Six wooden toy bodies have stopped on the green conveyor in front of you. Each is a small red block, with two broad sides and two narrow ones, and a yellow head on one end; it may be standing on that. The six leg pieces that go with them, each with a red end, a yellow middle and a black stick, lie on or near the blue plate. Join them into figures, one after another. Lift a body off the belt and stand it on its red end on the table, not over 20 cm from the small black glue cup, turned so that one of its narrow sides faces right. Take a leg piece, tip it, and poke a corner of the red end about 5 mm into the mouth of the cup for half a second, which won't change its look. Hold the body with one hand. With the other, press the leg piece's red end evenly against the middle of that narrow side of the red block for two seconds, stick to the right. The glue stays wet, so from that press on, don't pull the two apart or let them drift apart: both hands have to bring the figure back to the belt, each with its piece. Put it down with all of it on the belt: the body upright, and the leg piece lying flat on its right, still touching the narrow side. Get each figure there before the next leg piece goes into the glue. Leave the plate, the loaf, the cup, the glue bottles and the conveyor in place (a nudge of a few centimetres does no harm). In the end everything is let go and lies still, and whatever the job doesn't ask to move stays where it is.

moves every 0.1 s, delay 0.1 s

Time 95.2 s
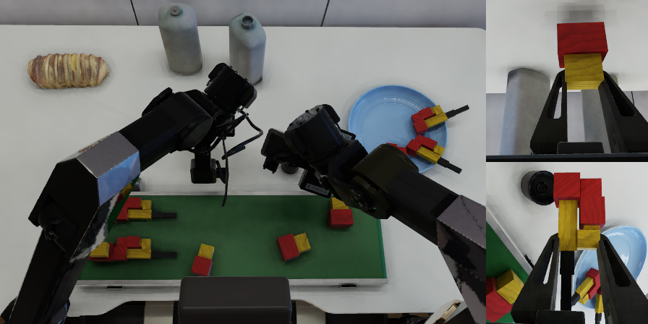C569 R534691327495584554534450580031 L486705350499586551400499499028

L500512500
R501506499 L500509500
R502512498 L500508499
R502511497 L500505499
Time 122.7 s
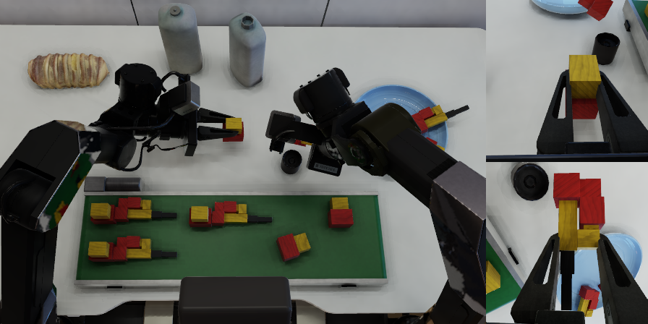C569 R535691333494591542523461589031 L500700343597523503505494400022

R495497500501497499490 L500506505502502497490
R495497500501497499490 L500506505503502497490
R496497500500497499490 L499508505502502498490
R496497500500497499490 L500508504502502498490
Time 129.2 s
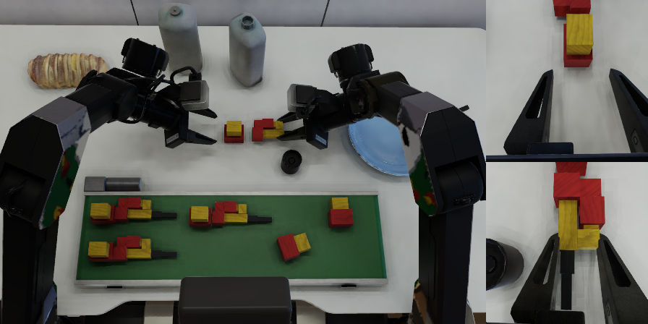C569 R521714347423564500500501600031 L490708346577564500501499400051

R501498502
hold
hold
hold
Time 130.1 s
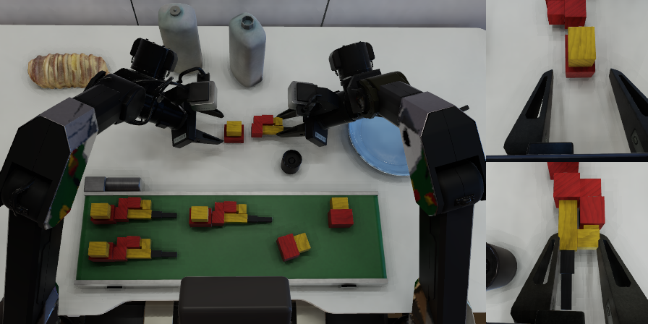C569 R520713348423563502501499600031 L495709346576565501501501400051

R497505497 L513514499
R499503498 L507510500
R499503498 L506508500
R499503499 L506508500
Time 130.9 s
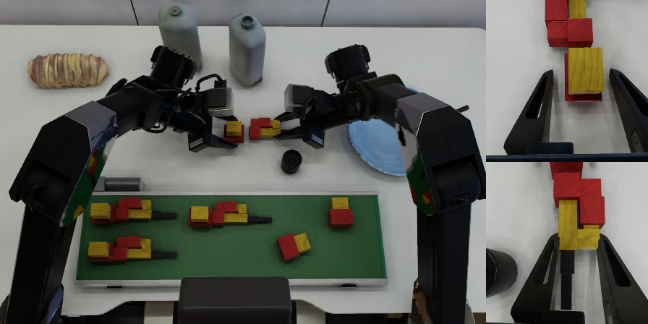C569 R519715348423564501501500600031 L500714346576565501500501400051

L501503500
L500502500499501500460
L500503500499501500460
L499502500499500500463
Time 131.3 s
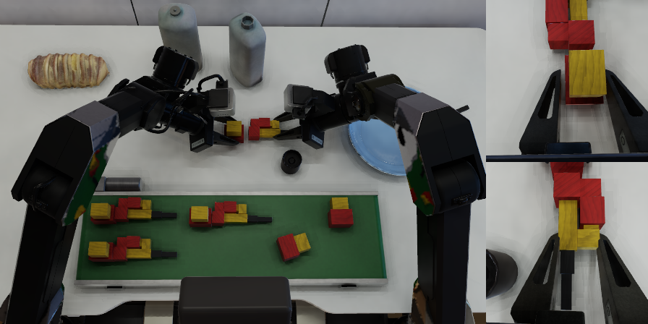C569 R519715348423564501501500600031 L500714346576565500500500400028

L499502500499500500473
L499502500500500500473
L500501500500500500473
R498500500
R496500500
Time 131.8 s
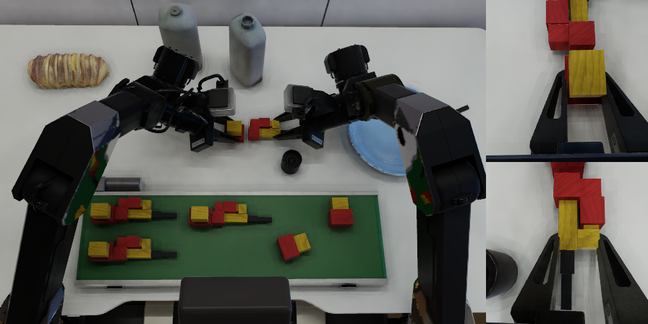C569 R519715348423564501501500600031 L501714346576565500500500400028

R494500500
R494500500
R495499500
R497499501
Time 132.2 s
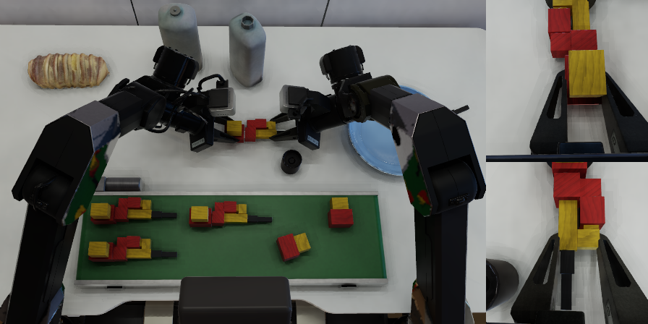C569 R517715347423564500501500600031 L501714346576565500500500400028

R498499501
R498499501
R498499501
R498499501
R498499501
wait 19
R500496500 L500497500
R500492500 L500493500
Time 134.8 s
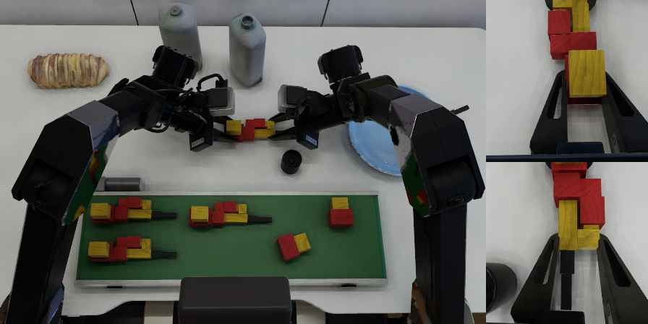C569 R516715348423564501501500600031 L500714346576565500500500400028

R500485499 L500486499
R501478500 L501478500
R501473498 L501470498
R500472495 L500466495
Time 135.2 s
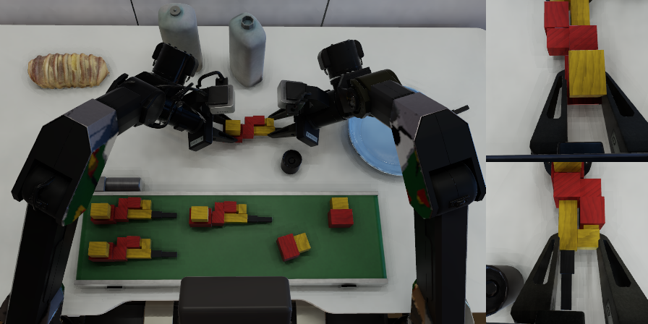C569 R516710347423564500501501600031 L500712346575566498500497400028

R499474488501501501490 L498466489
R498477484 L497468485
R497481479 L497471480
R496485476 L496474478
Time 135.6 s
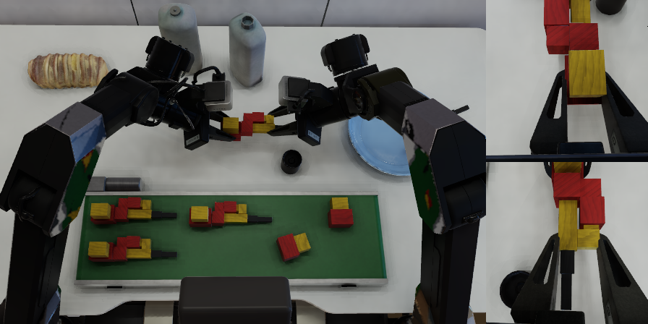C569 R514700342422563502502500600031 L498702341575566499500498400028

R495486475 L496475476
R495486474 L496475476503500499490
R495487474 L495476476503500499490
R495488474 L495476476504501498490
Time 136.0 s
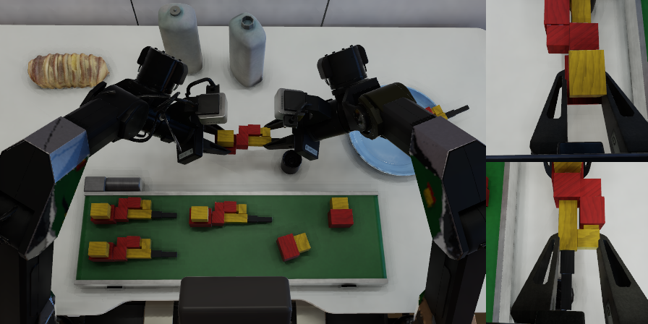C569 R512695333423563502502500600031 L496697332574567498500497400028

R495489473 L495477475504501498490
R495491473 L495478475503500498490
R495491473 L495480475503500498490
R494492473 L495480475504500498490
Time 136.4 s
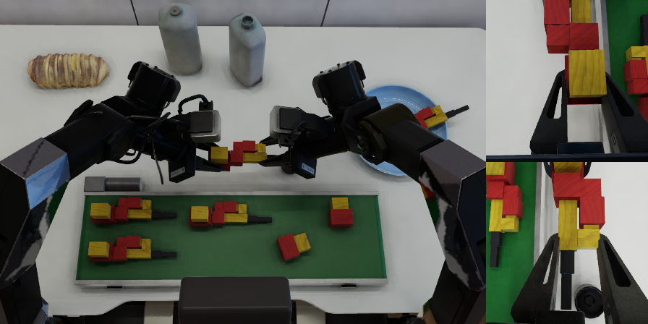C569 R510692325423563502502500600031 L494694323574567498500497400028

R494493472500499501490 L495482474504500498490
R494494472 L495482474504501497490
R494495472 L494484474504501497490
R495496472 L494484474504500498490
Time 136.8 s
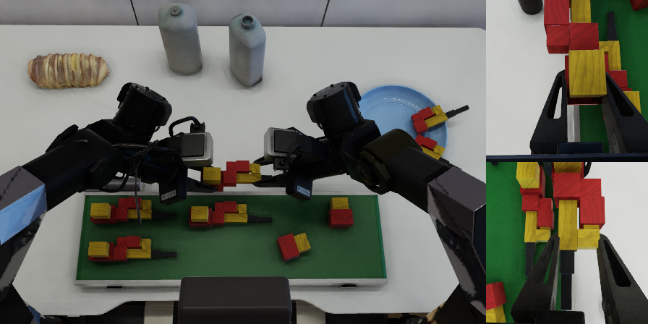C569 R507689313422562501502500600031 L491691312574567498500497400028

R495498472 L494486474503500498490
R494498472 L495487474504500497490
R494499472 L494489474504500497490
R494500472501499501490 L494489474504501498490
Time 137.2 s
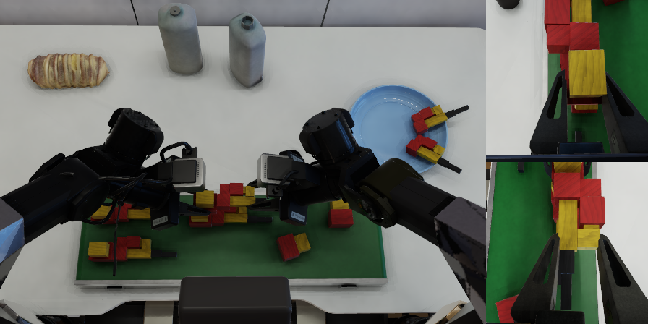C569 R504688303422563501502501600031 L488690301573568499501497400028

R494501472 L494490474504501498490
R494502473 L495491475503500497490
R495508475 L495497477504500497490
R495513477 L496502479504501497490
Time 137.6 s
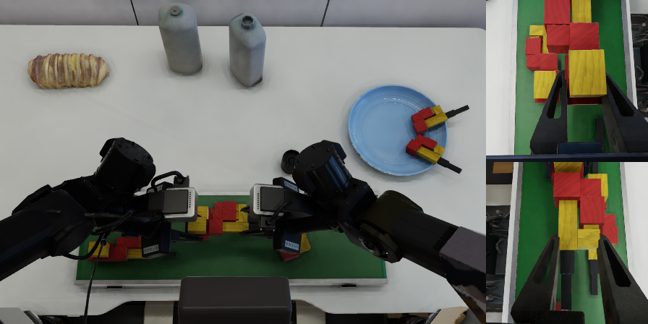C569 R502689293421562502502500600031 L485691291572569499501498400028

R497520483 L497509485503501496490
R499525488 L499513491503500496490
R500526494 L500516497503499497490
R501525497 L501514500503500498490
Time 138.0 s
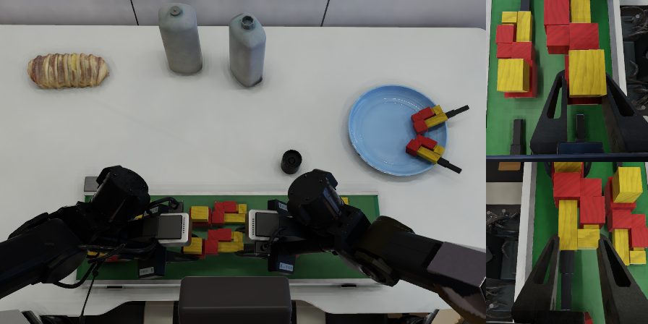C569 R500696288420561502501499600031 L484698286573568499500499400028

R502518500 L502508502
R503515500 L503505503
R503514501 L503504504502500497490
R503515501 L503504504502500498490
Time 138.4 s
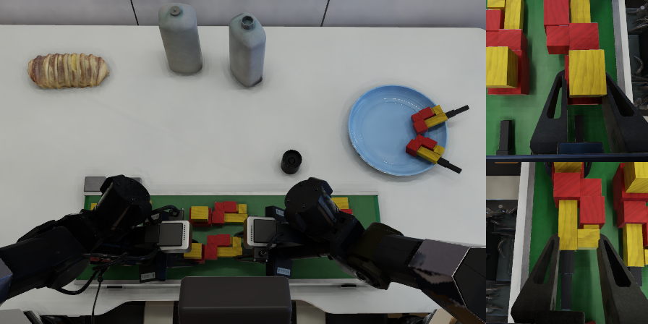C569 R500702287420560501501499600031 L484703286573568499500499400028

R503511501 L503501504
R503509501 L503499504502499497490
R503510501 L503499504502499497490
R503511501 L503501503502500497490
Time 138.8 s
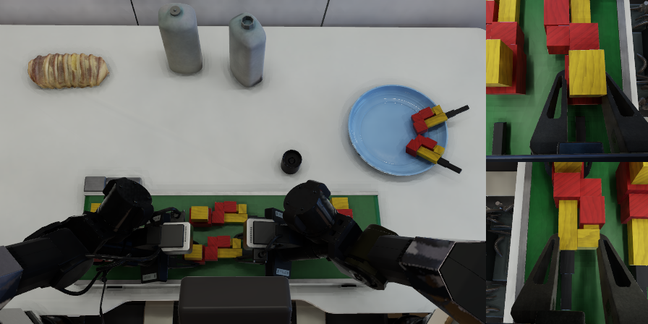C569 R500704287420560502501498600031 L484706286573568500500499400028

R503512501 L503502503
R502511501 L502504503
R502508501 L502504503
R502506501 L502503503
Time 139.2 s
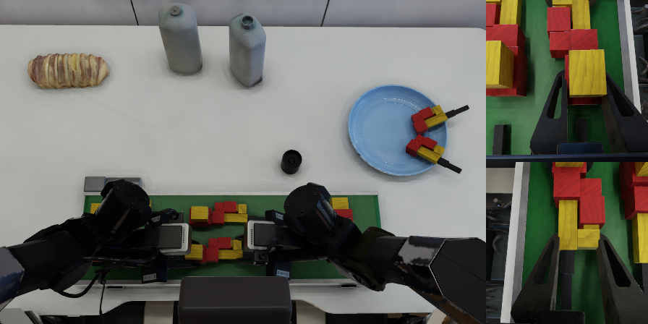C569 R500706287420561501501499600031 L484706286575566500500500400028

R501505502 L502503503
R501504502 L502503503
R501504501 L502503503
R501504502 L502502503
R501504502 L502502503
R501504502 L502503503
R501506501 L501503502
R501507500 L501503501
R501507500 L501502501
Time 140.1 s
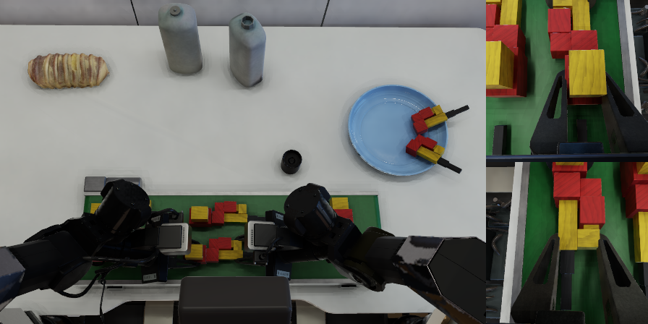C569 R500707287420560501501499600031 L484706286575566500500500400028

R501506501 L501501502
R501505501500500499514 L501501502501500500515
R501504501500500499513 L501502501501500500515
R501504501500501499510 L501502501501499501512
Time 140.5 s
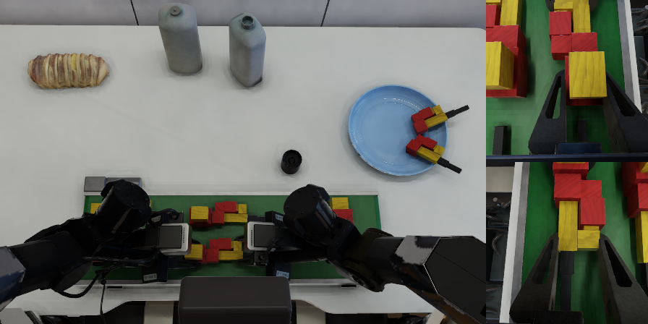C569 R499707286420560500500499600042 L485706286575566500500501400040

R504505503
R504504502 L500497501
R503503501 L500498501
R502502501
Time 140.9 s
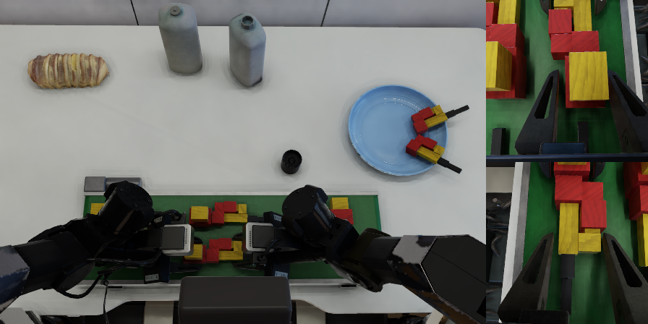C569 R500708287420560501500499600043 L485707286574567501500501400041

R505498500 L495495501
R508495500 L491491501
R516488501 L484483501
R521482501 L479476502
